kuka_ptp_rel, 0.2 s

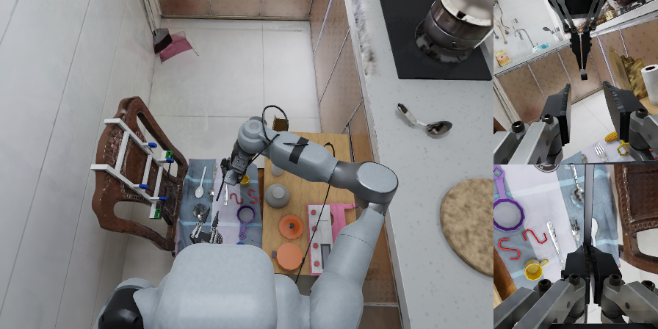R joints 24 64 -64 88 4 16 -68, 447 64 338, -7 35 -93, 23 92 33, 6. L joints 106 -59 -2 -118 21 -20 -32, 320 94 339, 96 -26 5, -23 -92 -32, 28. Camera 28 -34 1420, 41 2 -91, 5 -100 1

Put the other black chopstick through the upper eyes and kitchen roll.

R: PTP_REL {A1 -0.03, A2 0.02, A3 -0.07, A4 -0.01, A5 -0.02, A6 -0.11, A7 -0.04}
R: GRIP(0.0)
L: PTP_REL {A1 -3.75, A2 -1.02, A3 0.08, A4 1.75, A5 -1.11, A6 0.27, A7 1.84}
L: GRIP(28.1)
